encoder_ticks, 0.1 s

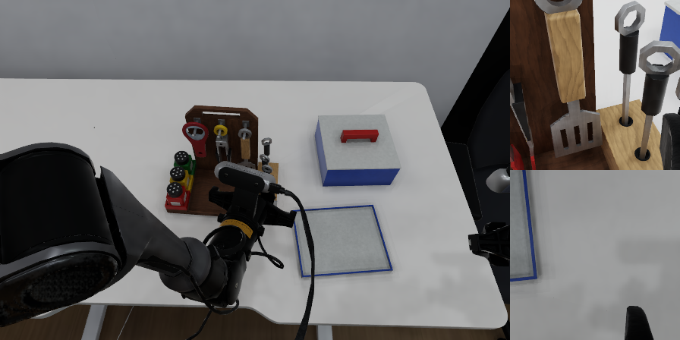R joints -21 68 -23 16 30 -33, 206 -353 158, 33 0 -94, -1 -100 0, 36. L joints -62 131 -49 -48 -62 13, 336 -20 114, 89 -30 -34, -32 -95 0, 10. Camera 9 -10 634, 56 1 -83, 2 -100 0
1812,2827,1790,2235,2392,1674,36,1347,3535,1492,1503,1342,2192,10

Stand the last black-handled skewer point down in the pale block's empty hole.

1812,2827,1790,2235,2392,1674,37,1349,3545,1491,1512,1333,2185,0
